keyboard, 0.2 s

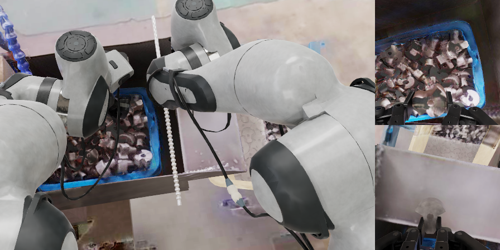R 9 1077 475, 0 100 -1, 32 -1 -95, 20. L -200 1054 385, -3 100 0, 99 3 -10, 50. Camera 1855, 0 95 33, 100 0 0

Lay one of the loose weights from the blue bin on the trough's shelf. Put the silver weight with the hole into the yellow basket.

R> r2 x20 L> r5 x41
